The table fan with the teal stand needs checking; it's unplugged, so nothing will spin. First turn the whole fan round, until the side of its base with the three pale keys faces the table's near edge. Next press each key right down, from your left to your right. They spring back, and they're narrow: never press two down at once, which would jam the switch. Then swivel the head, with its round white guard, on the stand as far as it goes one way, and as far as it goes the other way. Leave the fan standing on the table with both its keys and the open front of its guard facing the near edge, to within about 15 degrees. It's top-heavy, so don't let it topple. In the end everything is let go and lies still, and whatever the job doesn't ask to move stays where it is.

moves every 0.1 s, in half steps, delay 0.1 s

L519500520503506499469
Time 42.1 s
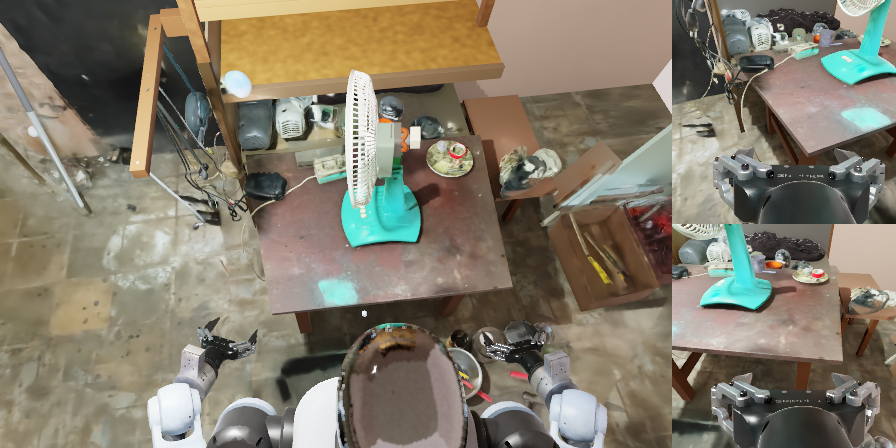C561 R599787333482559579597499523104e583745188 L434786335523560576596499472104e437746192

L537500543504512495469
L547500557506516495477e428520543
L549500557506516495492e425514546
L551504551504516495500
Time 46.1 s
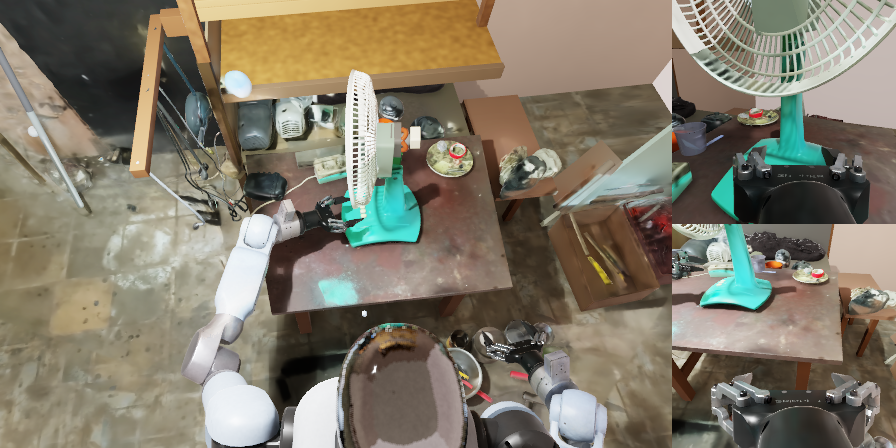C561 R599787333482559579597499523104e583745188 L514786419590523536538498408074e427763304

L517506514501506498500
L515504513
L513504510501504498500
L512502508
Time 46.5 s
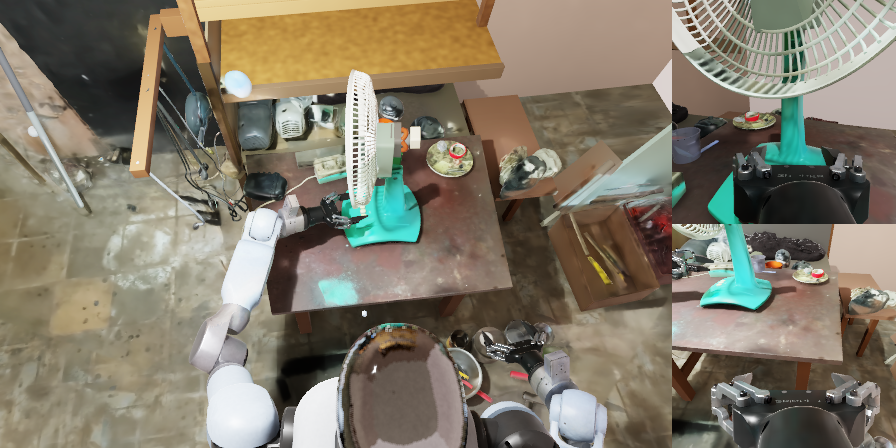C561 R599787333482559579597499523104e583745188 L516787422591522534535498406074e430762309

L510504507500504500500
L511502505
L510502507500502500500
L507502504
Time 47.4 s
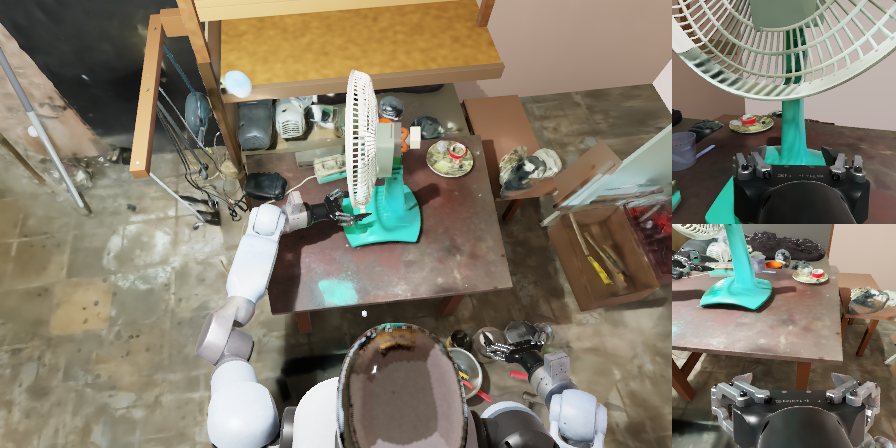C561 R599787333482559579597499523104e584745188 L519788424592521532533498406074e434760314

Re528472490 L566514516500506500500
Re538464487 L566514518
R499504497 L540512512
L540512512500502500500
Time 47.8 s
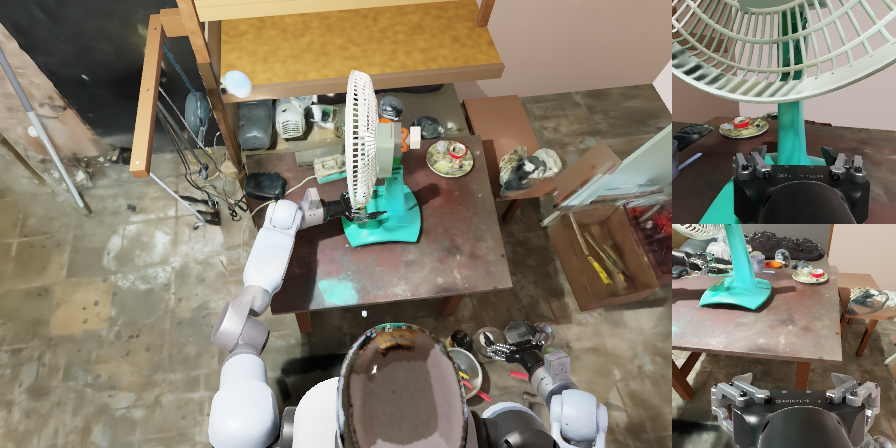C561 R599787333482559579597499523104e588741186 L533790426594521528529499404074e444757320

Re532468491 L553516519
Re539460489 L545510512498502499500
R499504496 L531508508498504499500e521474527
L524510512e522468530
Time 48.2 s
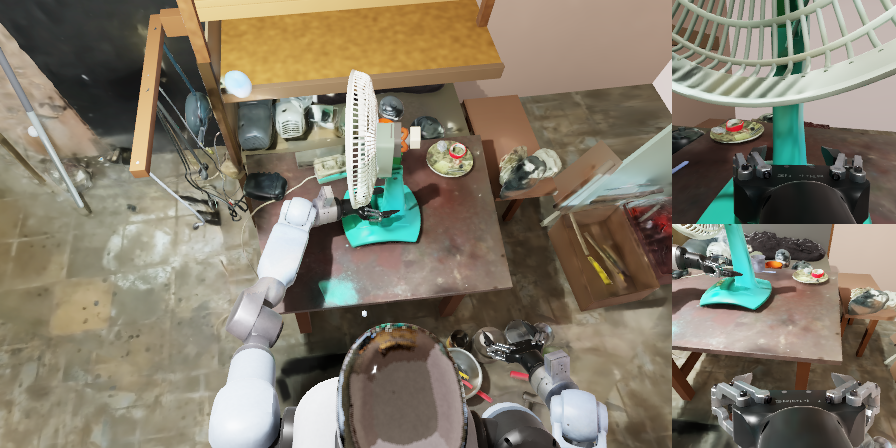C561 R599787333482559579597499523104e591738186 L540792429594520527528498404074e451754325

Re525476495 L519512506499502504460
Re524478497 L508502500499502502460
L497502501500500500460
L500502500500500500460
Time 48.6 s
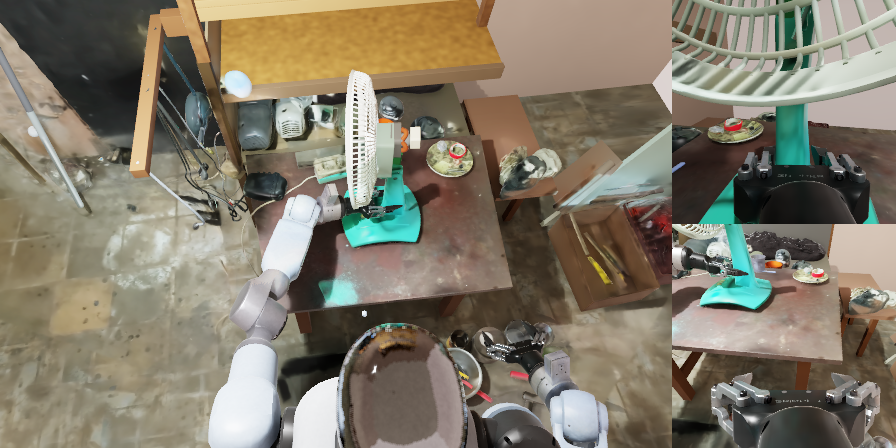C561 R599787333482559579597499523104e593736185 L543793430594521526527499404047e453751327

L500500500500500500460
L498500499500500500460
L493500502500490500490
L486500506500480500490
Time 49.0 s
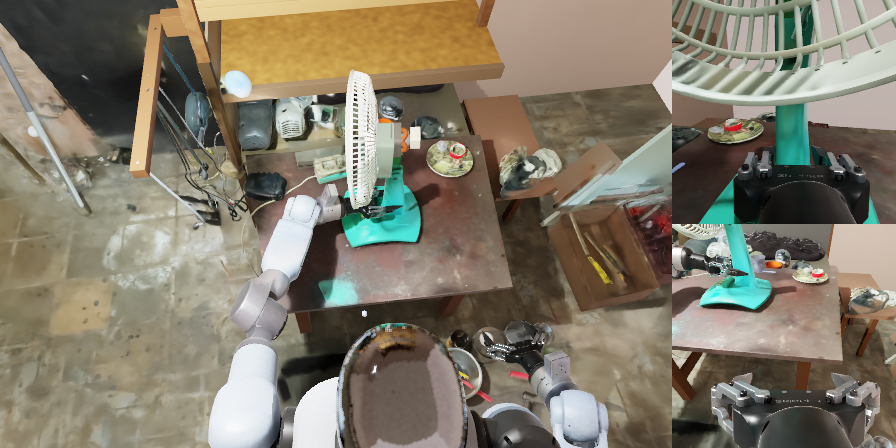C561 R599787333482559579597499523104e594735185 L543793430593522528529498404047e451754325

R487486515503498503460 L478500504503472499490
R475472528505496506460e534494513 L472498504501466498490
R465460537508494509468e545496518 L472498502500466500490
R457456539508492509487 L475498501500468500490
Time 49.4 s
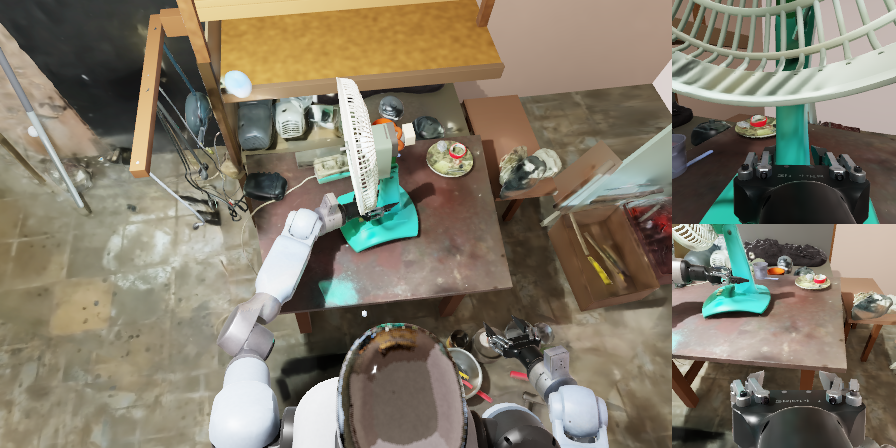C561 R595783337478556580597503525065e598736187 L538793433584521549551499414047e444763314

R467464532506496506500 L482498498501476498490e475522461
R466460535508494507500e537504522 L479498500501476498490e475518465
R460458540510494509500e551498531 L475500501502474501490
R465464533506494506500 L480500498500478500490
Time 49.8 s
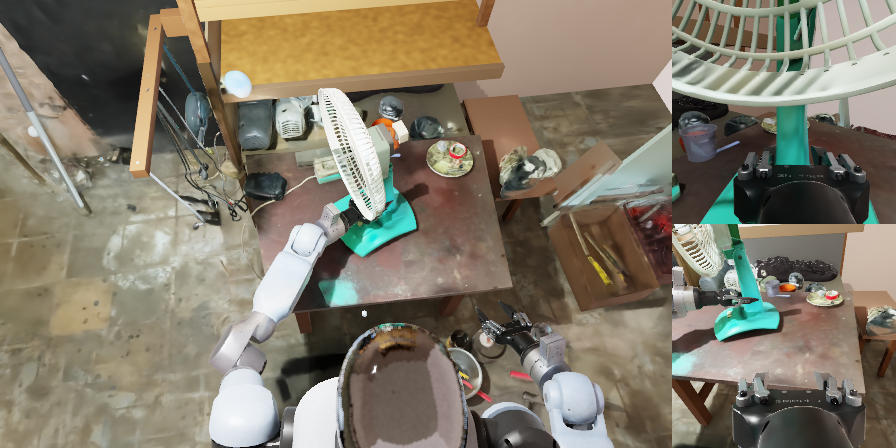C561 R589776344473551582596507528062e604737192 L534793434575521563565499424046e440768305

R462464534506494508500 L477502499500476500490
R460458542510494509500e546506540 L472500502500470500490
R466462535508494507500e553488533 L477500501500476500490
R465468531506494506500 L477500499500476500490e497510476
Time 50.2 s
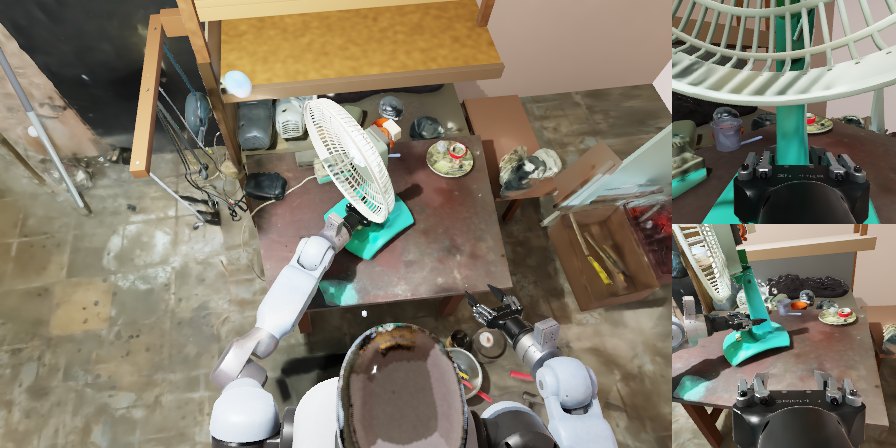C561 R581768351467545583594511532062e612739199 L529793434562521576578499437045e440772298

R460460540508494509500 L472500502500470500490e501510477
R464464535506494506500e550492543 L480500498500478500490
R465464537508494507500e559478548 L478500497499476497490
R461466538508494509500 L471500497499470497490
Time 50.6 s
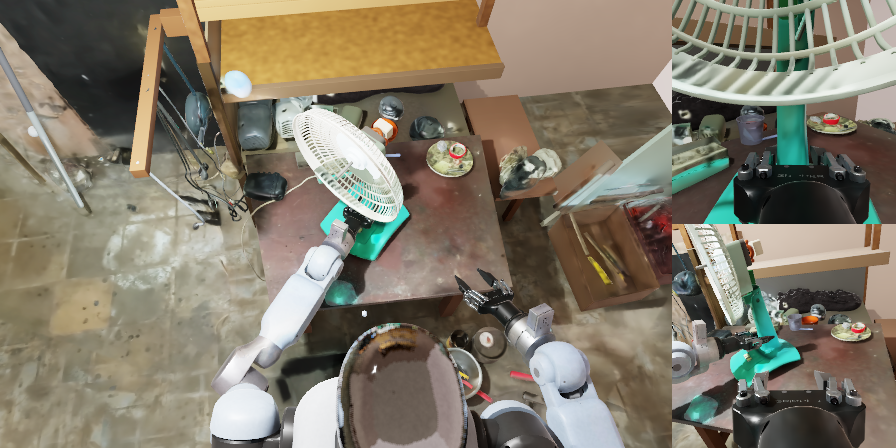C561 R573760360460538584592515537062e622739208 L524793435545521587589499454044e442775293

R470470535506496508500 L476500497500476500490e509508486
R470466537506494506500e544490554 L476500497500476500490e504502495
R464464543508494509500e553482565 L471500497500472500490
R468472536506494506500 L475500499500476500490
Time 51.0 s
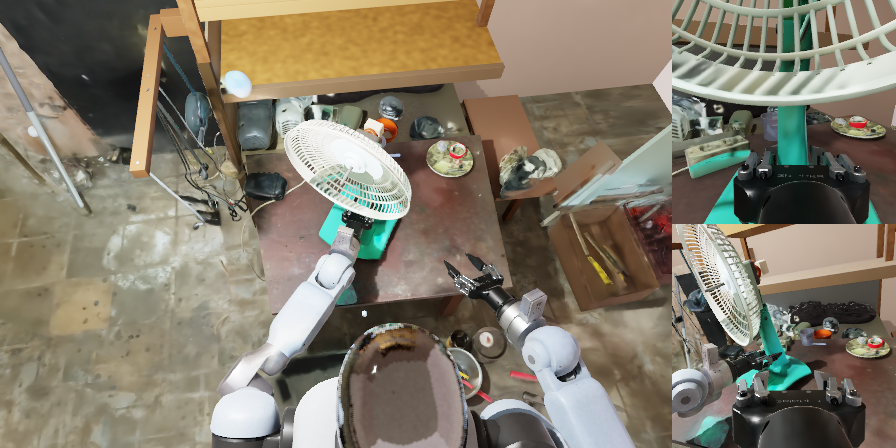C561 R566754367455531584589518541062e629739218 L519793435529521593595499470043e445776291

R468472536506496506500 L476502497500476500490
R463466545508496509500 L470502497500470500490e518502503
R467470538508494509500e527494561 L473500498501474498490e505496512
R474476536506496506500e525490554 L480500498500480500490
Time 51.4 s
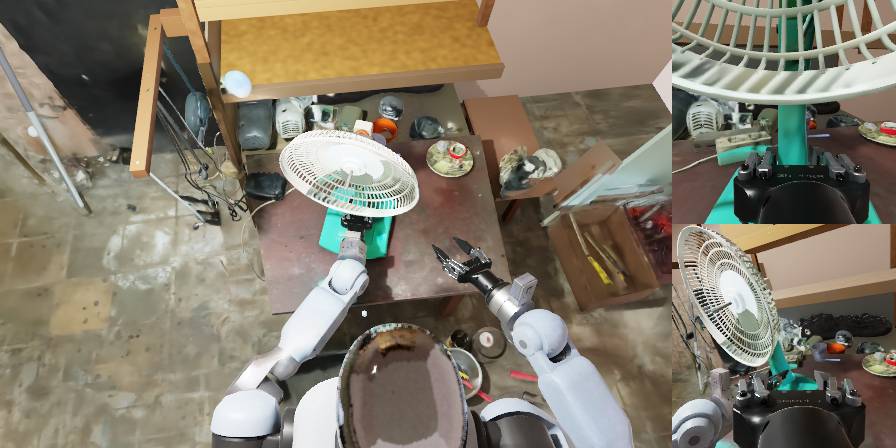C561 R558747375450523583586522546062e635740231 L513793434509521597600499491042e450778289

R477482535505496504500 L480500498500480500490
R476480530505496506500 L480500498500482500490
R483484526505498506500 L482502497500486500490e494492519
R487486521 L482500498500488500490e483488526
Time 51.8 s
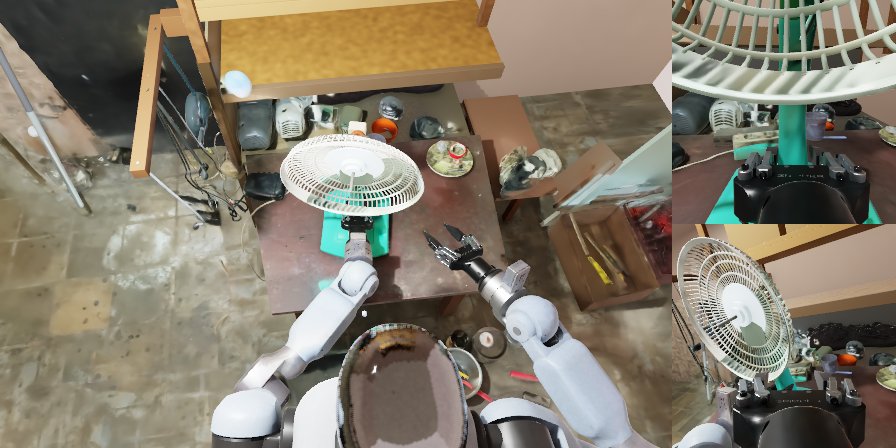C561 R554744381447520583584523548062e637740239 L511793434499521598600498501041e453778290

R490490518503498503500 L487500500499490502490
R490492513505496506500 L485500500500490500490
R492496512505498506500 L485500500500490500490e492492519
R495496511 L485500500500490500490e487488523
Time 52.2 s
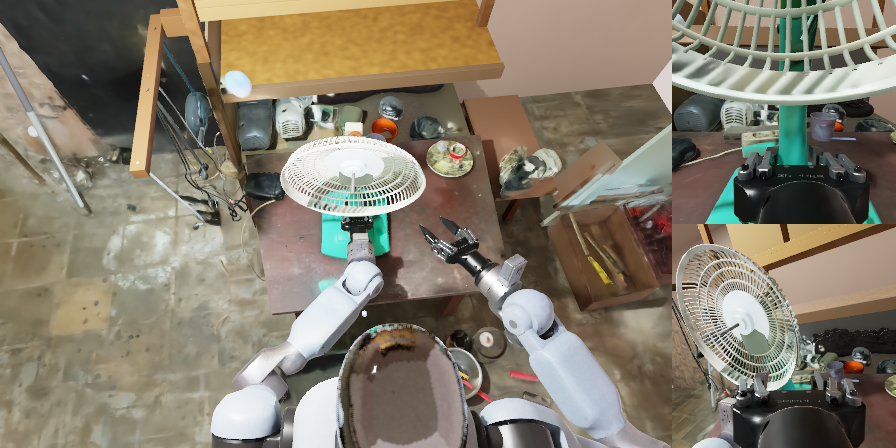C561 R551742384446516582583525550062e637742243 L508793434492521597600498509041e452776294

R493494510503498503500 L489500501501492503490
R493494510503496503500 L488500498499492502490
R495496509503498503500 L488502498500494500490
R500496506 L492502500e487492515
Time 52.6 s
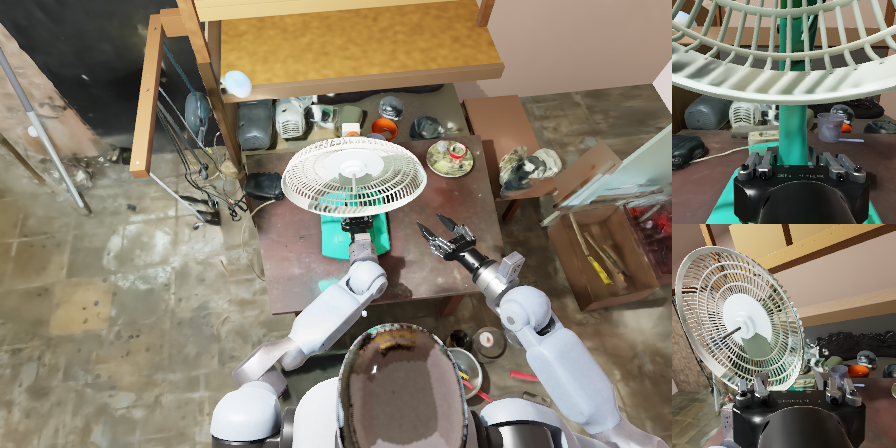C561 R550741386444513582582525552062e636744245 L508793433488521597599499512041e451775296

L491500501e486490517
L496500501
L494502500
L494500500
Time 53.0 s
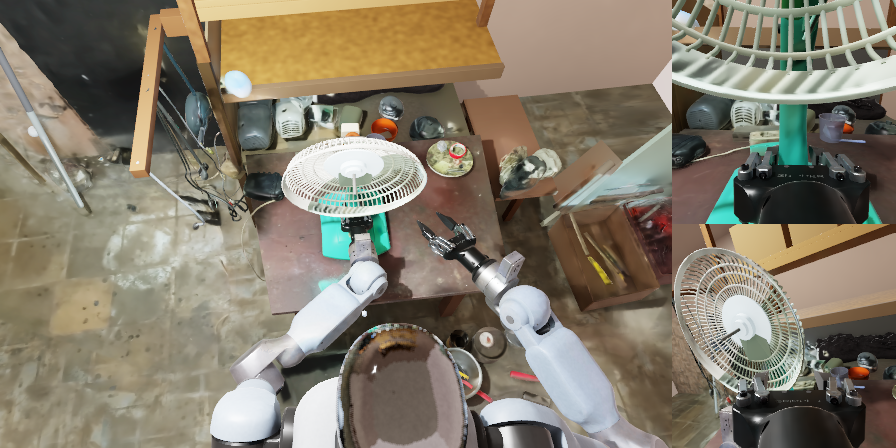C561 R550741386444512582582525552062e636744245 L507793433487521597599498513040e450774298

L496500501
L496500501
L496502501
L496500501
hold
L497500501500498500520
L498500499500500500520
L500500500500500500517
L506498500500502500507
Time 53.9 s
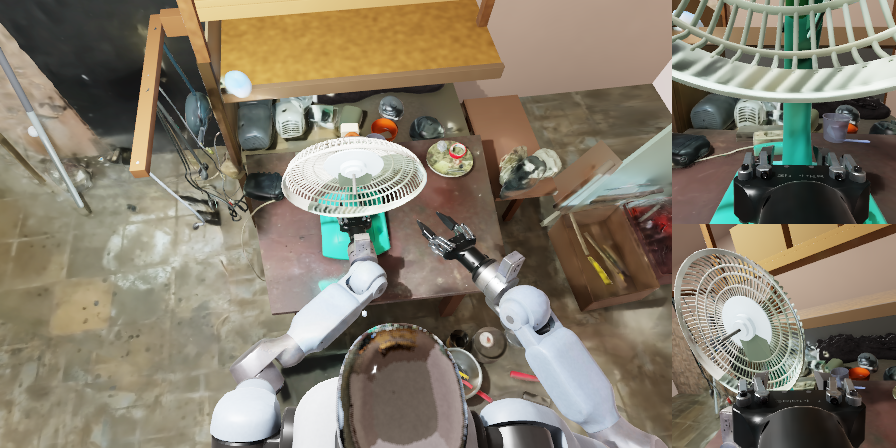C561 R550741386444512582582525552062e636745245 L505793434486521597599499515057e450774298

L508498500
L506498500
L504500499
hold
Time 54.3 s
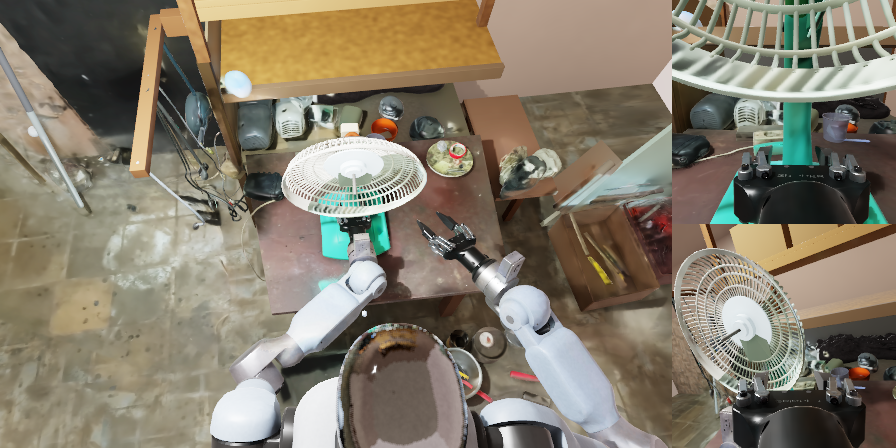C561 R550741386444512582582525552062e636745245 L506793434486521597599499514058e449774297

L507494471
L508488442
L507494450
L507496452496502499500
L503494444492502500500e464498487
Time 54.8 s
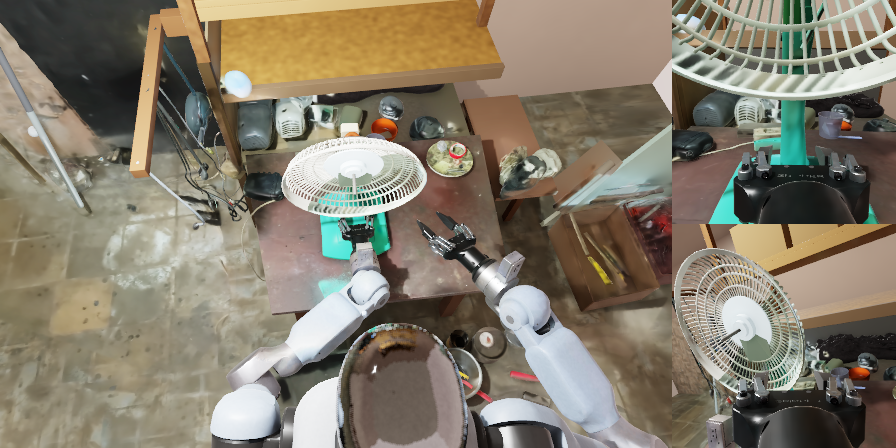C561 R550741386444512582582525552062e636745245 L507791424487522597599499514058e446776293

L506496433484508499460e454496486
L508494433481512500460
L504496434480510498460
L500504439480510498469
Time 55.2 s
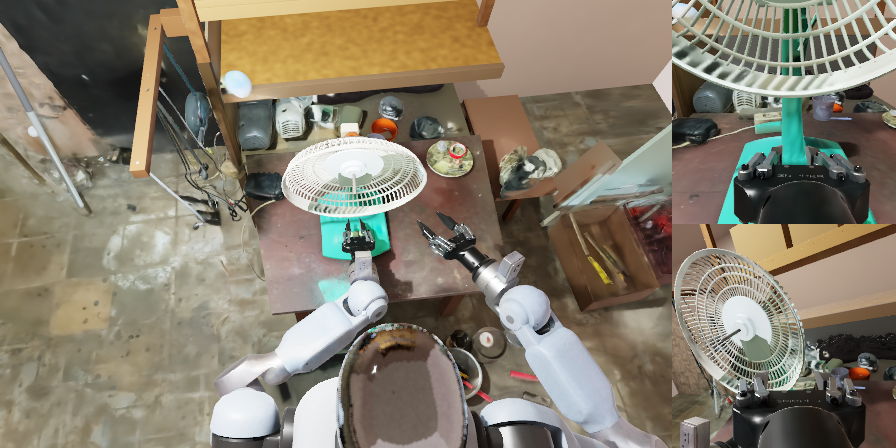C561 R550741386444512582582525552062e636745245 L509792410493536593600500507019e440776289

L497502463488506498481
L492506472490504499494
L492518472487504500500e471492499
L489516474490504499500e468490503
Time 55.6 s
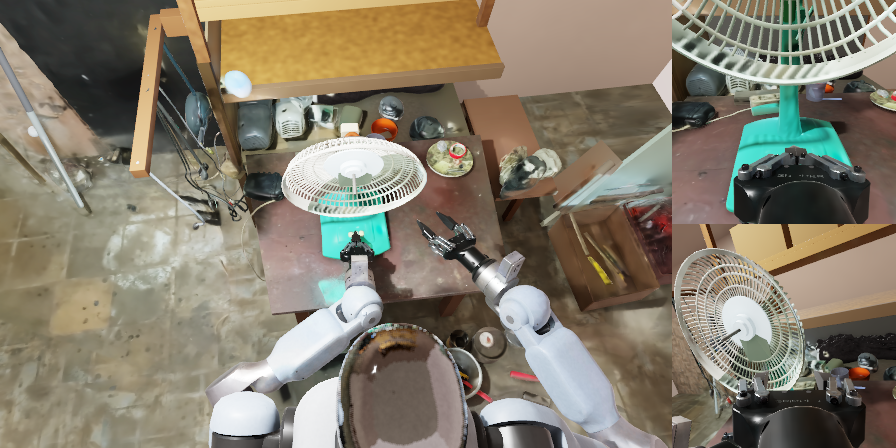C561 R550741386444512582582525552062e636745245 L508795403497546589600499503000e436776286

L494510479494504500500
L496506486496502501500
L495510490494504500500
L494512494491504501500e480488511
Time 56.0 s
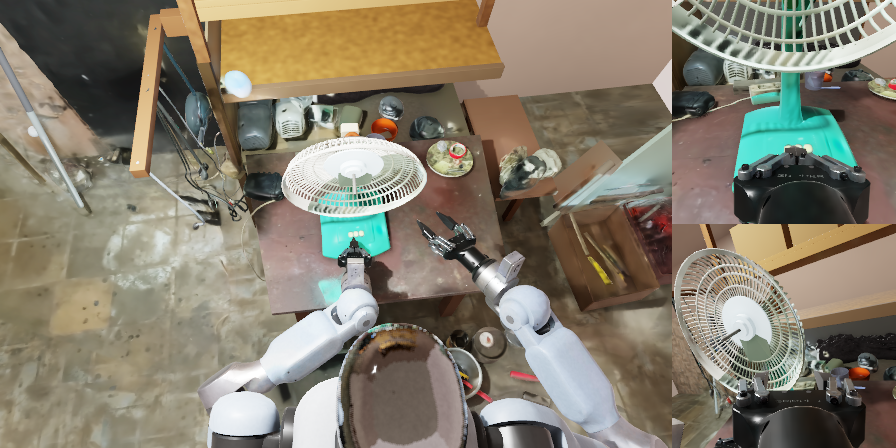C561 R550741386444512582582525552062e636745245 L508796400500549587600499501000e432775286

L491510495491502501500e479488514
L492506498494504500500
L493510496494504500500
L493510496494502500500
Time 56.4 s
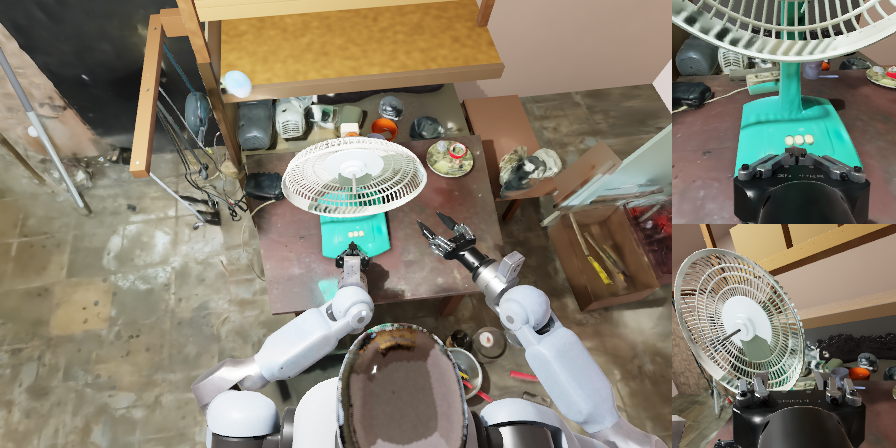C561 R550741386444512582582525552062e636745245 L507799399502555584600499498000e429773288

L496504499
L496500501e488492511
L496500501e488492511
L496498501
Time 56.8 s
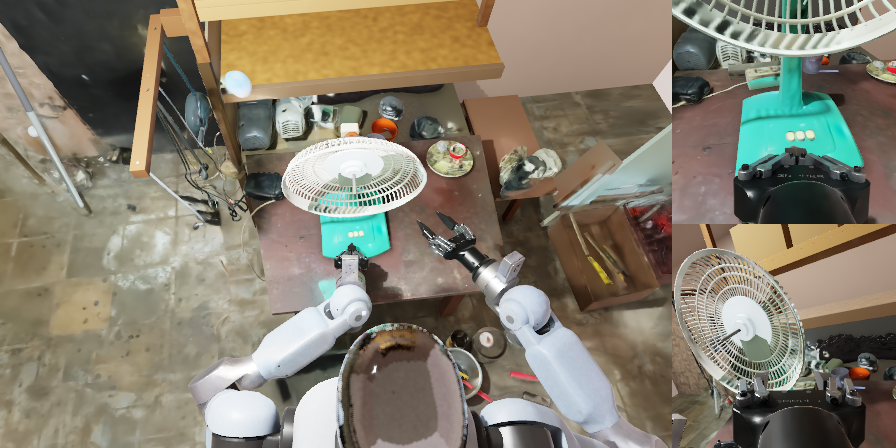C561 R550741386444512582582525552062e636745245 L507799398503556583600498497000e428772288

hold
hold
hold
hold
hold
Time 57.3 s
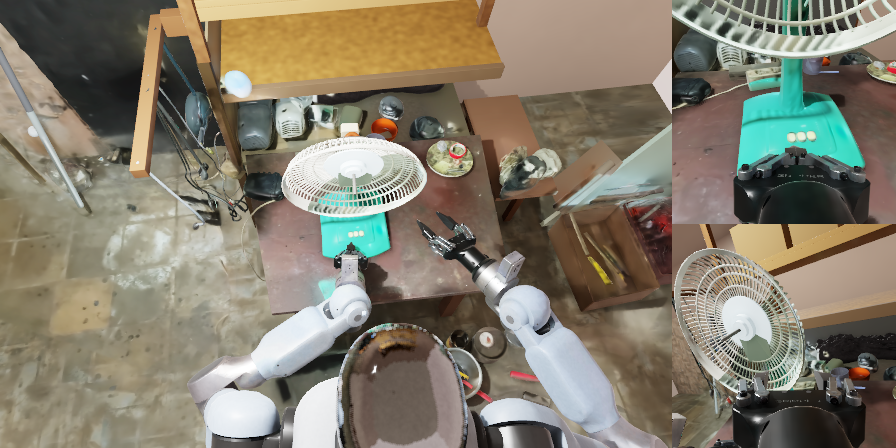C561 R550741386444512582582525552062e636745245 L506799398503556583600499497000e427772289

hold
L502504521
L502508540
L501508544500502500500
L499506537e497486530
L497504530e495484530
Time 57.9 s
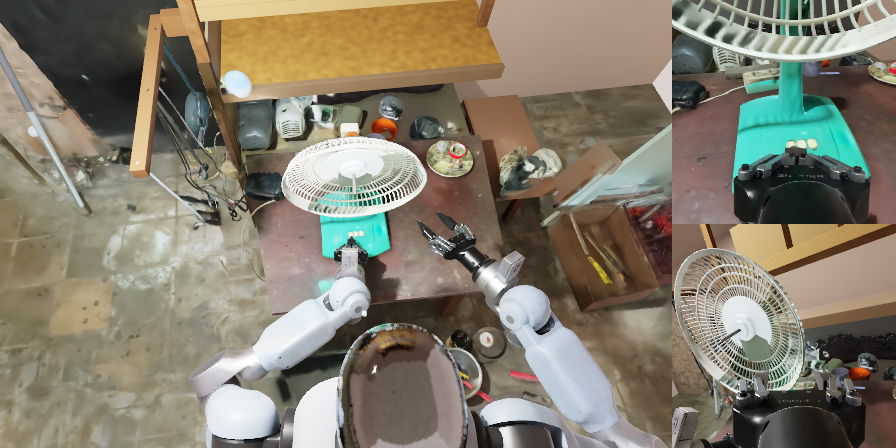C561 R550741386444512582582525552062e636745245 L507801405504556583600499496000e428771292

L497502522
L500508508
L502514501
L501516496
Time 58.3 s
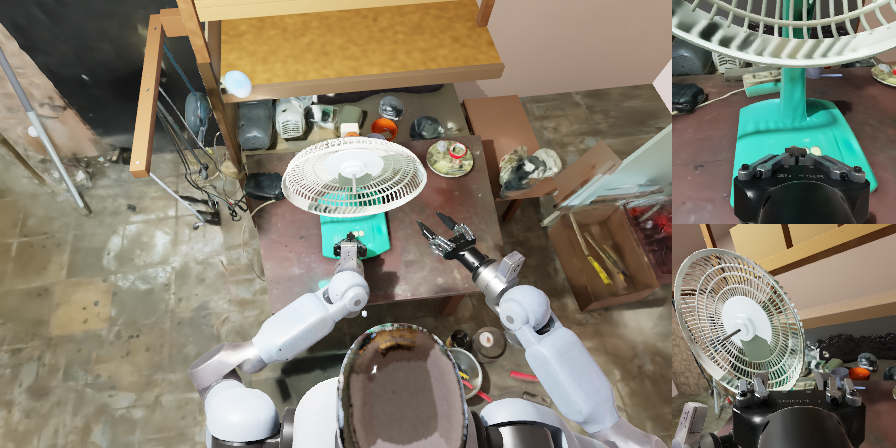C561 R550741386444512582582525552062e636745245 L506801408504556583600499496000e428769296

L501512496e492494506
L501512496e491492508
L499512497
L499512497
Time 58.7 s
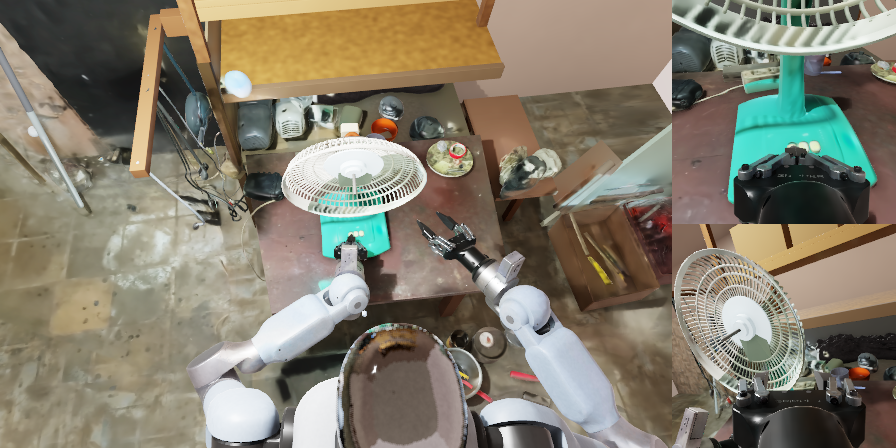C561 R550741386444512582582525552062e636745245 L507804407504556583600498496000e427768296

L499508497
L498504499
hold
L498504499
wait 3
L500488500
L500474500
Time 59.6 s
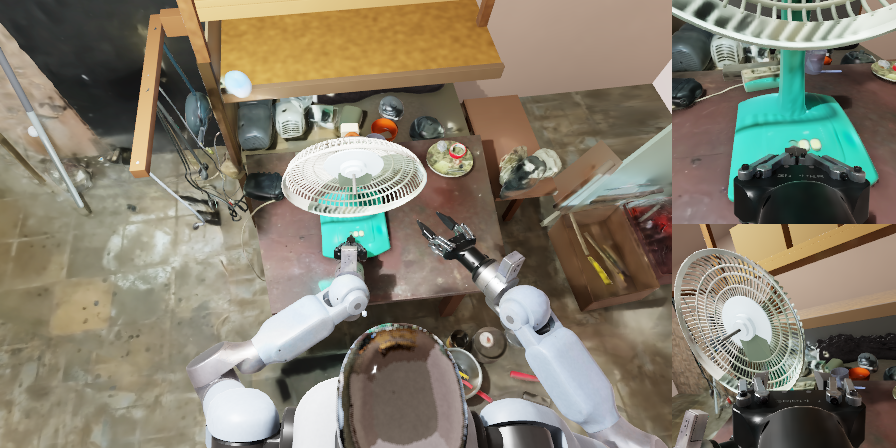C561 R550741386444512582582525552062e636745245 L507804407504556583600499496000e427768296

L515478507
L525484514
L527494513
L517496507
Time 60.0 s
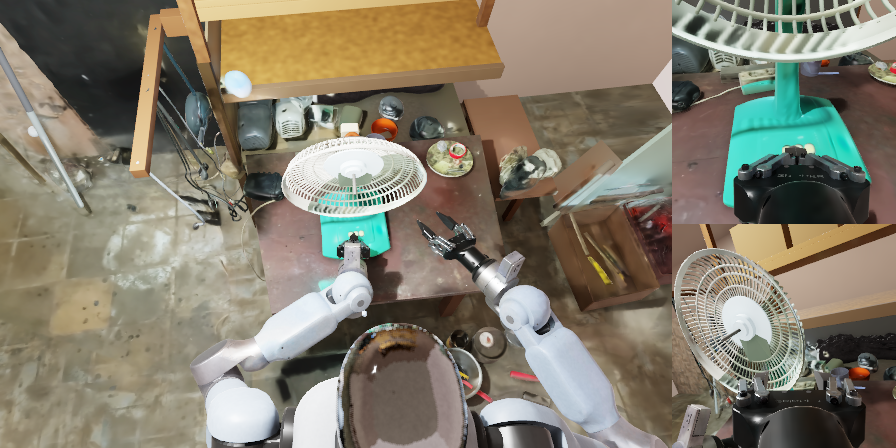C561 R550741386444512582582525552062e636745245 L510802408504556582600499496000e429768298

L508500502
L504504499e495492511
L505508497e495492509
L503506499
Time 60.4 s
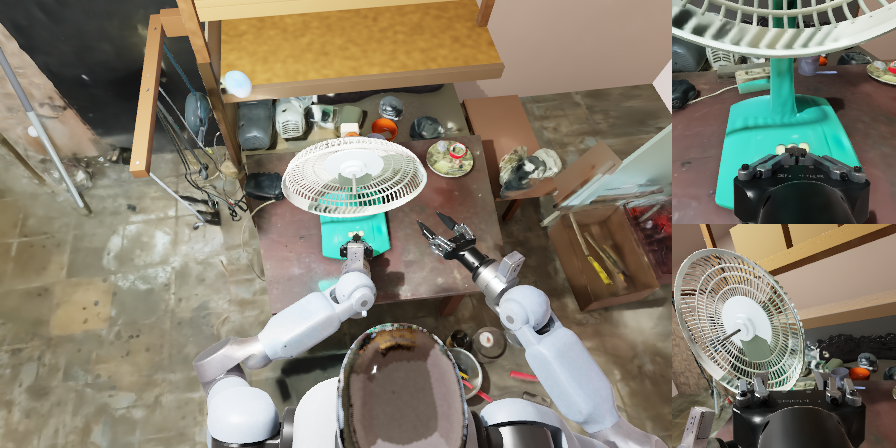C561 R550741386444512582582525552062e636745245 L511804408504556583600499496000e430768299

L501506498
L501506498
L501508498
L501508498
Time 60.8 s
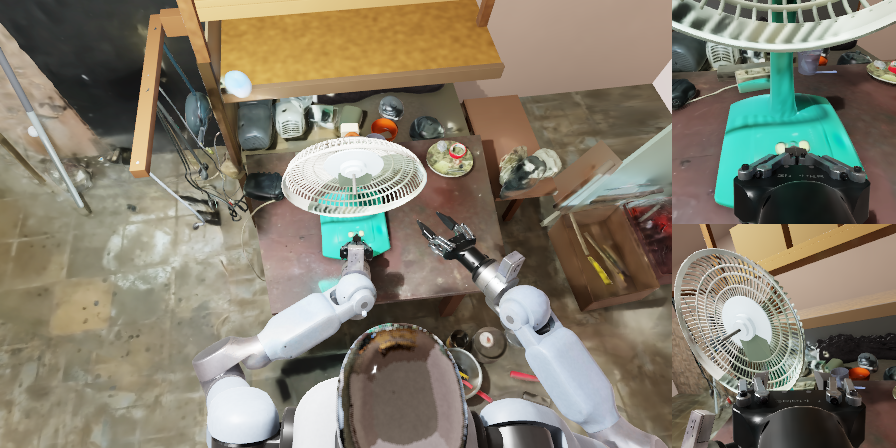C561 R550741386444512582582525552062e636745245 L511804408504555583600499496000e429768299

L501506498
L499506496
L499506496
L501506498
L501506498
L499506497
L499506497
L501492498
L500476500
L513480506
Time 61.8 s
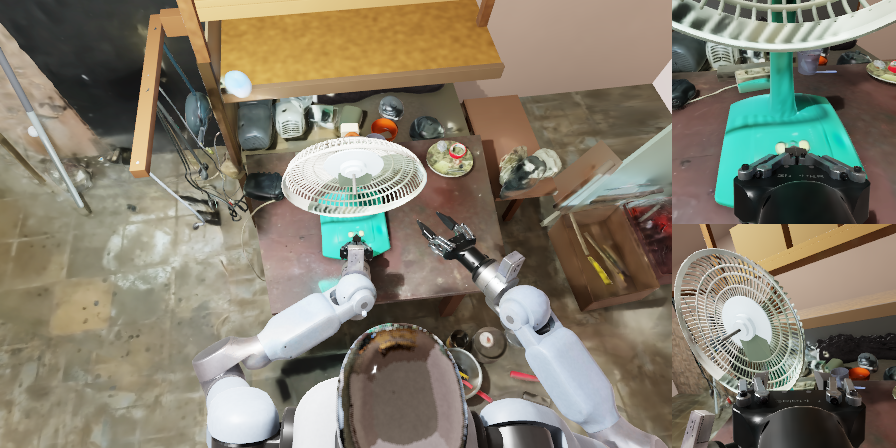C561 R550741386444512582582525552062e636745245 L511804407504556583600499496000e430768299

L524484512
L526490510
L515492507
L506498502
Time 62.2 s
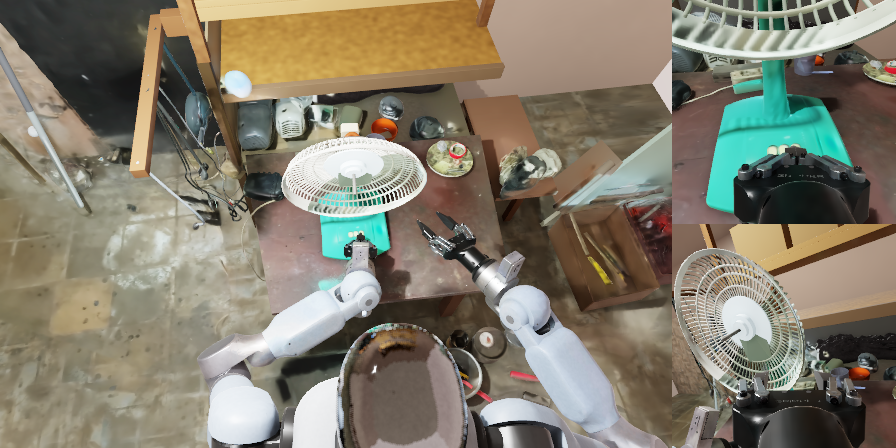C561 R550741386444512582582525552062e636745245 L514803408504557582600499496000e432768301

L503502499
L503506499e496494507
L504506499e495494509
L503504499
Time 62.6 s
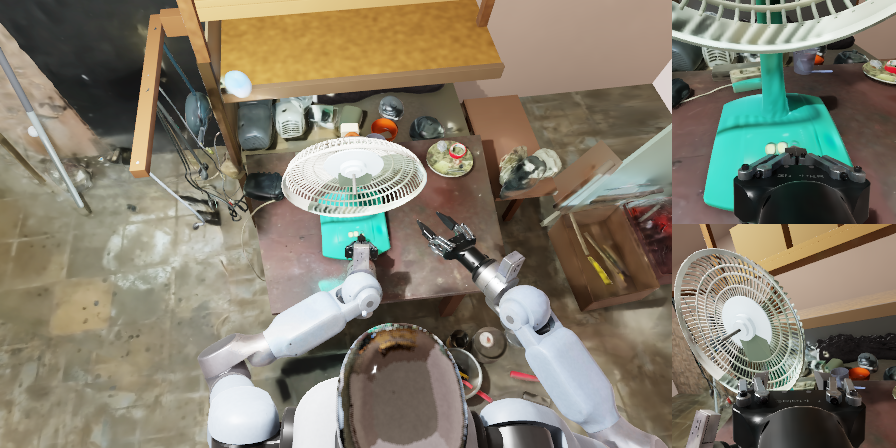C561 R550741386444512582582525552062e636745245 L514804408504556583600499496000e432768301

L501508498
L501508496
L501508496
L501508498
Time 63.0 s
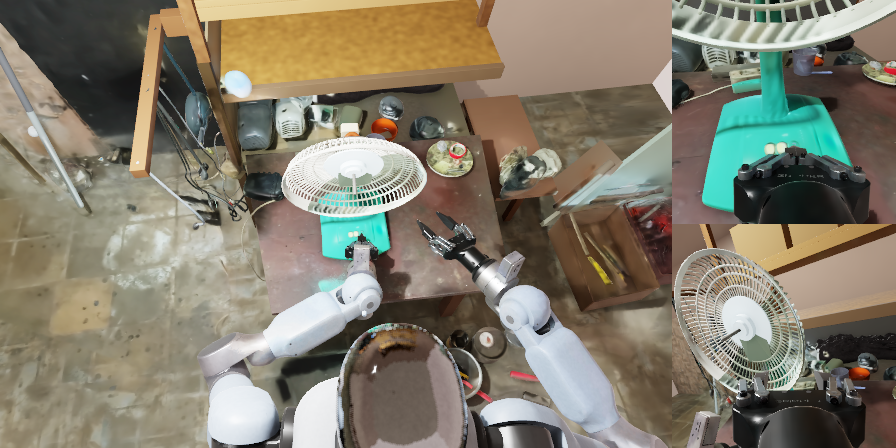C561 R550741386444512582582525552062e636745245 L514804408504555583600498497000e432767301

L501506498
L501506496
L501508496
L501508496
L501506496
L501506496
L501488498
L500468500
L498454508515496500540
L498444514530492499540
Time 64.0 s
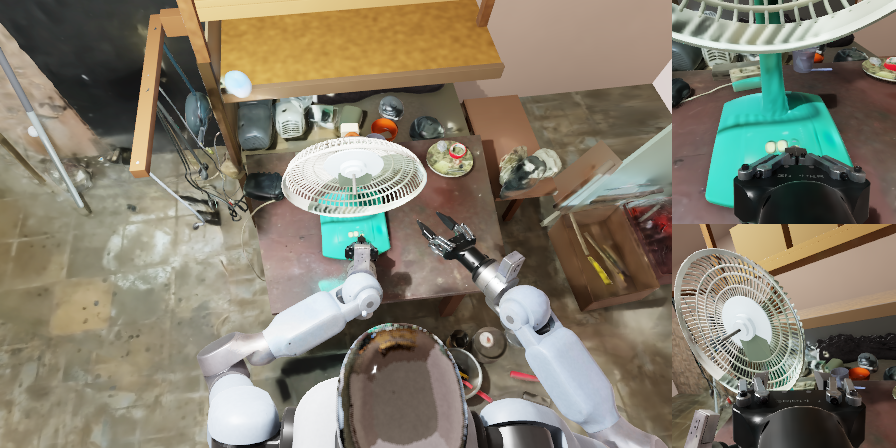C561 R550741386444512582582525552062e636745245 L513800409502552585600500498007e432768301

L498464512530492499540
L495472517529492501540
R498504518500498500490 L490478524529492501534
R498506539500496500490 L487484527529492501522
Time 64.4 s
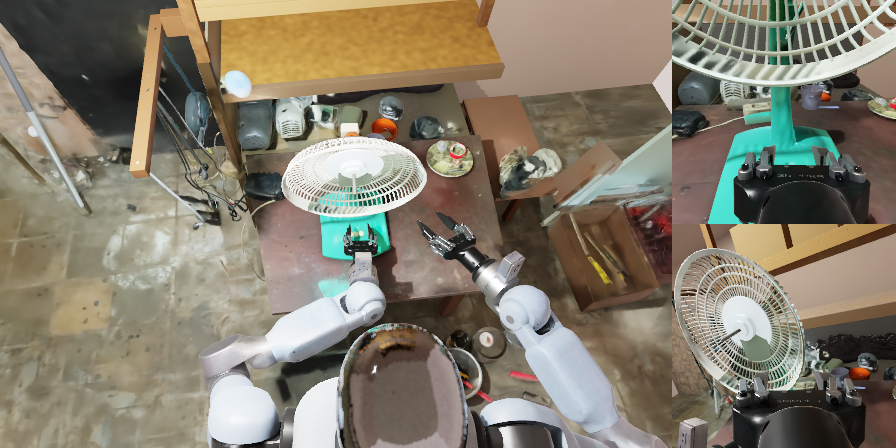C561 R550741387443512581581525553059e635746248 L511793413496532595600499504062e433768300

R497510558498494499493 L487490529527492500509e521510494
R491512568500494500500 L487494529527492500500e526512496
R495508551 L490498518516494501500
R488512546498496499500 L494506538
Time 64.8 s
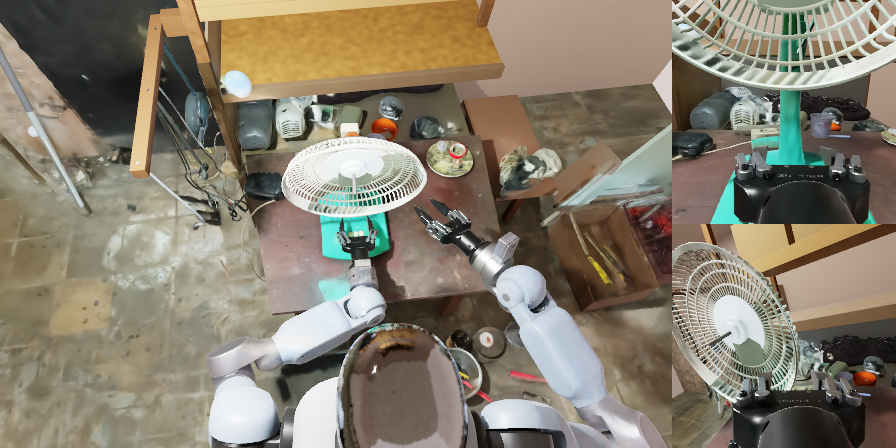C561 R549743399441512580579525555053e633749259 L508792418491515598600499509070e436769301

R477510554498494499500 L500502561
R483508547 L495496555
R485508535500496500500 L493496556
R480508531500492500500e496496541 L498502566
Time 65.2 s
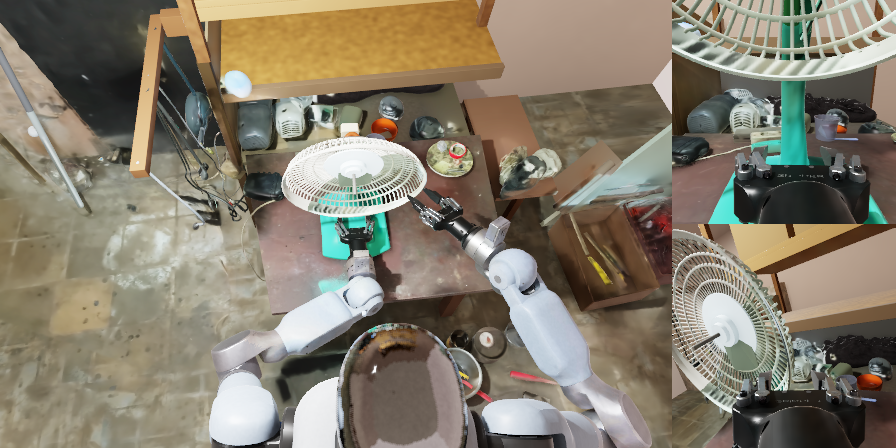C561 R544744407437512577577525559053e630752268 L508794427491515598600500509070e439768304

R486506525e501492532 L494496555
R496504511500500500468 L494492527503498499460
R499502502498500499468 L502492507501500498460
R500502500498500499478 L506492502501500498460
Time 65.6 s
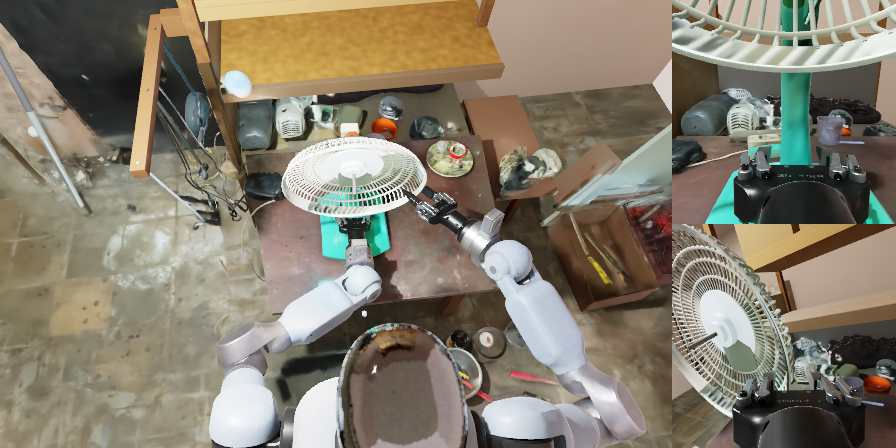C561 R542745410436512576576526560035e629752272 L507795434491515598600500510052e441767307

R500500500500500500494 L506490502501500498460
L503490503501500498462
L503490503501500498461
L501492503503500499461
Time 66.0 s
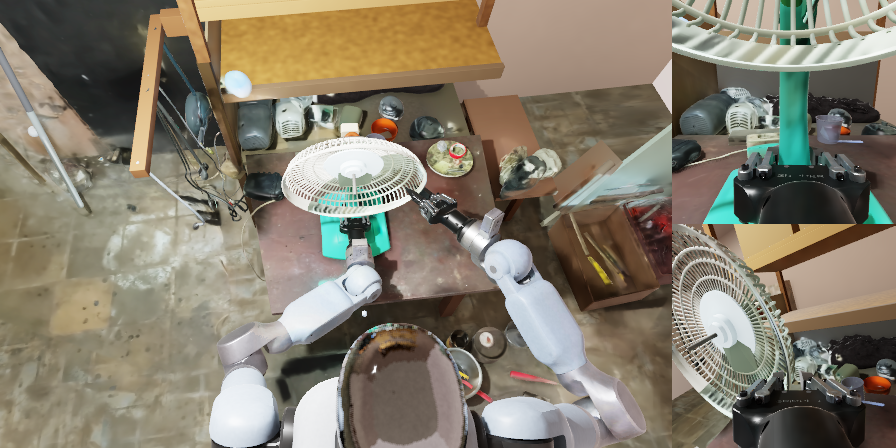C561 R542744410436512576576526560022e629752271 L507795434491515598600500509039e442767307

R489502480500510500500 L501492503
R480502462500520500500 L501494503
R455496442500522500500 L501494503
R446490439502526501500 L501494503
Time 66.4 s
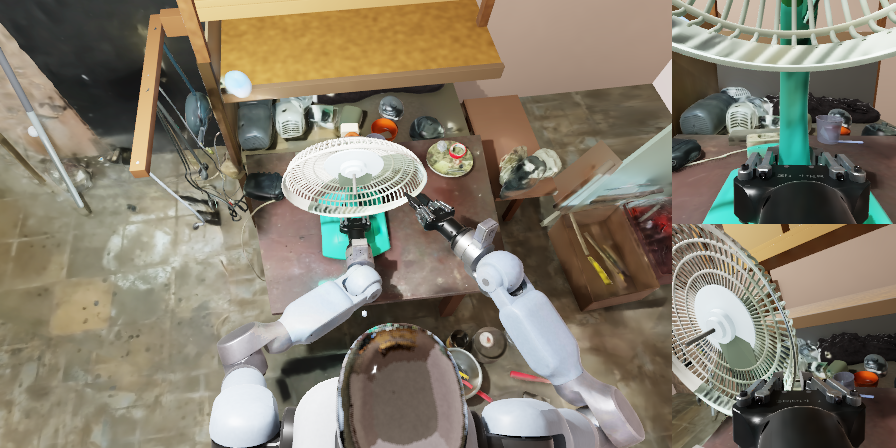C561 R541747407445514582582525551022e628755268 L507795434491515598600499509039e442767307

R446488445503518503500 L502494501e496490513
R440488450501514504500 L502496501e495488515
R451490462501518503500 L504496501
R447488462501512503500 L502496501
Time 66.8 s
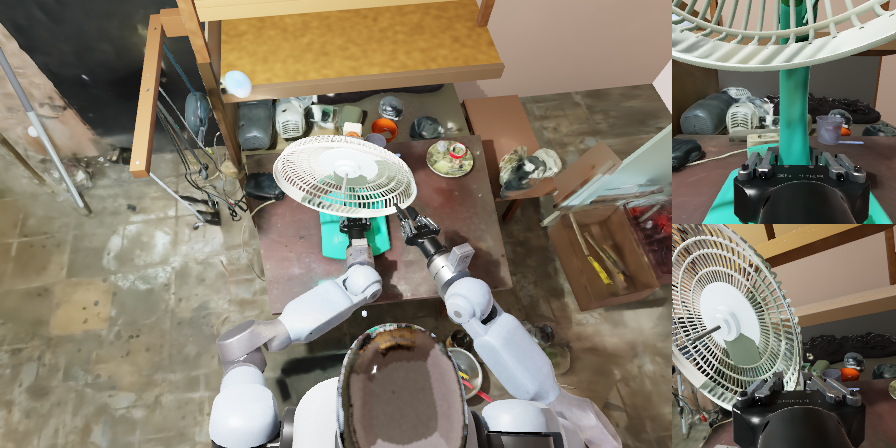C561 R534747398461514591591524535022e620763263 L507795434491515598600499510039e441766309

R453490469501508503500
R469488480501506503500
R473490485501504503500
R474490488501504503500e486508512
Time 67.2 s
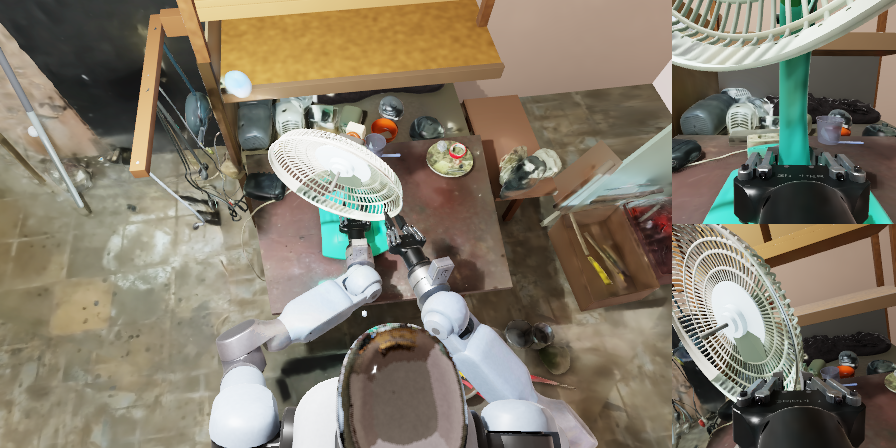C561 R528746394469514594593525527022e611769264 L507795434491515598600499509039e441766309

R474490488501504503500e487506515 Le496490513
R476490490501504503500 Le495488515
R480490492
R480492492501502503500
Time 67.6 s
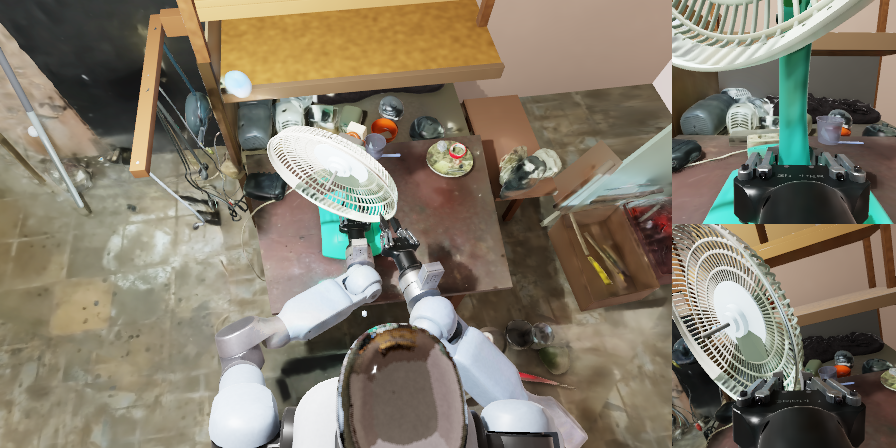C561 R525746392473514595594525523022e608771265 L507795434491515598600499510039e440765310

R481490492502504501500
R483492493
R487490494
R492490498
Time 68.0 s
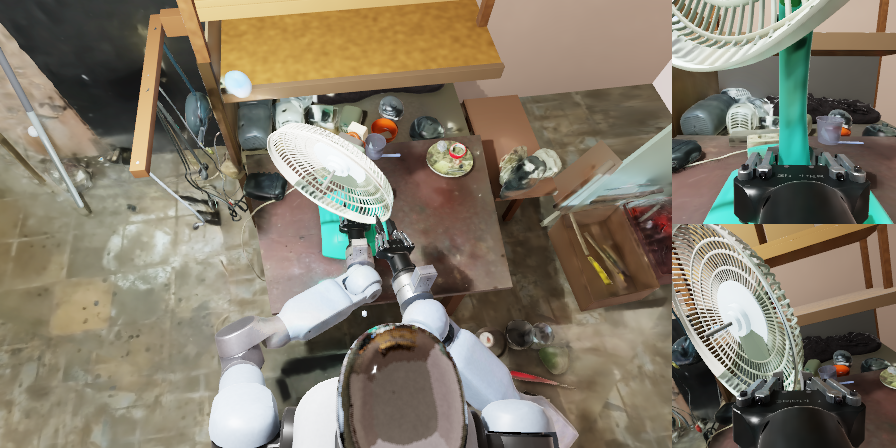C561 R523746391475514596595525521022e605773266 L507795434491515598600499509039e440764310

R494490498e504496508
R494492498
R494492498
R496492499
